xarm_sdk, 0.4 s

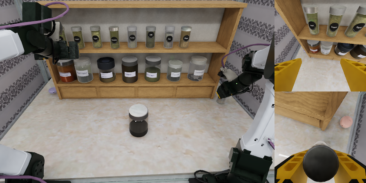R 377 -436 86, 49 10 -86, 27 -96 4, 42. L 373 283 307, 87 9 -48, 9 -100 -1, 92. Camera -229 12 530, 82 -3 -57, -4 -100 0
right.set_servo_cartesian([377.1, -435.8, 86.3, 177.1, -30.1, 17.3])
right.set_gripper_position(387)
left.set_servo_cartesian([373.1, 283.0, 306.7, -178.6, -61.3, 4.2])
left.set_gripper_position(843)

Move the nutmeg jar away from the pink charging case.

right.set_servo_cartesian([363.7, -425.1, 62.3, 180.8, -28.4, 17.2])
right.set_gripper_position(607)
left.set_servo_cartesian([373.1, 283.1, 306.6, -178.6, -61.2, 4.2])
left.set_gripper_position(850)
